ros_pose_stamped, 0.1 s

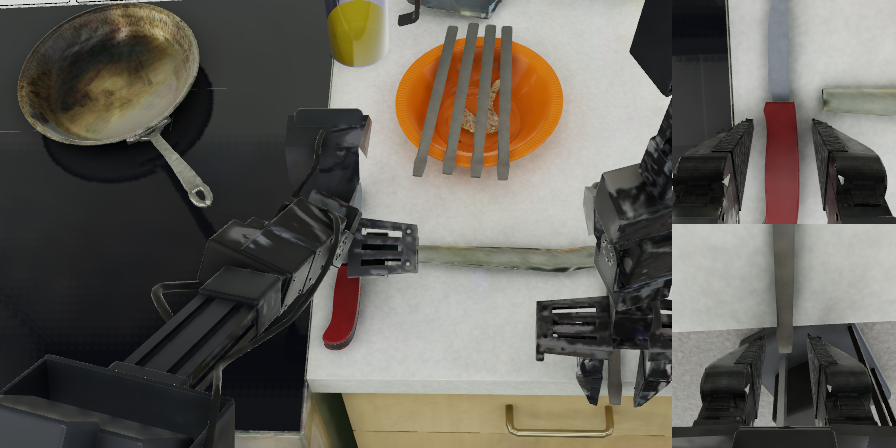R 253 -270 5, -8 4 -100, -51 -86 1, 31. L 478 -116 16, 38 -21 -90, -49 -87 0, 41. Camera -12 0 854, 54 -12 -84, -40 -91 -13
right_pose: {position: {x: 0.2531, y: -0.2703, z: 0.0045}, orientation: {x: -0.963, y: 0.265, z: 0.045, w: 0.007}}
right_gripper: {position: 0.0306}
left_pose: {position: {x: 0.4777, y: -0.1161, z: 0.0155}, orientation: {x: 0.942, y: -0.248, z: 0.217, w: 0.056}}
left_gripper: {position: 0.0412}

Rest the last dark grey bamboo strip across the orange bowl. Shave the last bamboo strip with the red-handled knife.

right_pose: {position: {x: 0.2599, y: -0.2736, z: 0.0049}, orientation: {x: -0.962, y: 0.269, z: 0.040, w: 0.008}}
right_gripper: {position: 0.0319}
left_pose: {position: {x: 0.4784, y: -0.1156, z: 0.0163}, orientation: {x: 0.943, y: -0.246, z: 0.217, w: 0.056}}
left_gripper: {position: 0.0408}
